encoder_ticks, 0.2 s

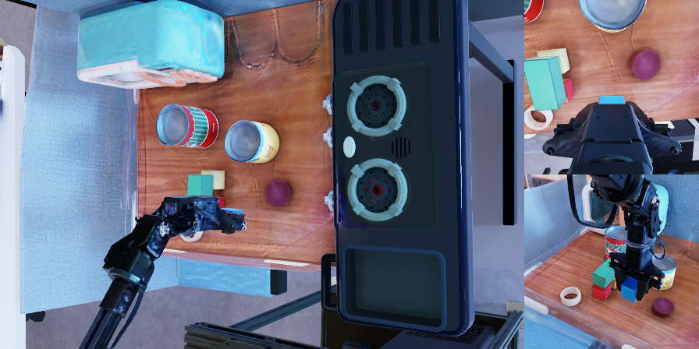R joints -1 5 29 0 53 4, 283 0 72, 0 0 -100, -9 -100 0, 29. Camera 364 -489 755, -2 53 -85, 3 -85 -53
2040,2109,2383,2048,2655,2089,29

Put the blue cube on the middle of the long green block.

2124,2124,2312,2045,2708,2146,22
